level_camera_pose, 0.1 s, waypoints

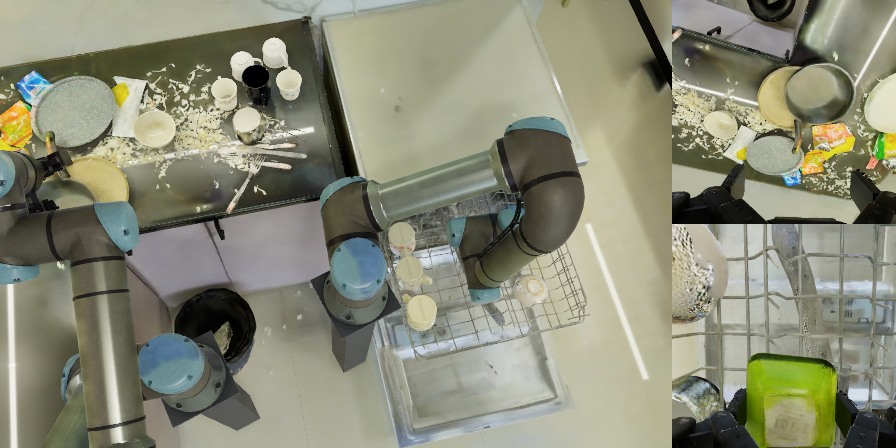R 441 1781 589, 0 100 0, -98 0 -21, 71. L -552 1061 512, -22 88 43, -89 0 -46, 88. Camera 1489, 0 93 36, 100 0 0
R610945397500600500402500479071 L362765378478588543411500454088

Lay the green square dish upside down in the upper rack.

R610952397500600500402500478031
